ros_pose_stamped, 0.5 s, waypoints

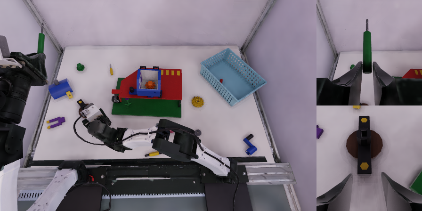R 254 277 58, 73 62 -28, 65 -76 1, 45. L 260 307 472, 100 -1 10, -1 -100 0, 14. Camera -89 -10 837, 47 -2 -88, -2 -100 1
right_pose: {position: {x: 0.2541, y: 0.2769, z: 0.0575}, orientation: {x: -0.749, y: -0.281, z: -0.564, w: 0.202}}
right_gripper: {position: 0.0447}
left_pose: {position: {x: 0.2596, y: 0.3072, z: 0.4720}, orientation: {x: 0.671, y: -0.003, z: 0.741, w: 0.003}}
left_gripper: {position: 0.0136}

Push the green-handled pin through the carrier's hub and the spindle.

right_pose: {position: {x: 0.2729, y: 0.2931, z: 0.0385}, orientation: {x: -0.752, y: -0.268, z: -0.566, w: 0.204}}
right_gripper: {position: 0.0454}
left_pose: {position: {x: 0.2595, y: 0.3072, z: 0.4718}, orientation: {x: 0.672, y: -0.003, z: 0.741, w: 0.003}}
left_gripper: {position: 0.0000}
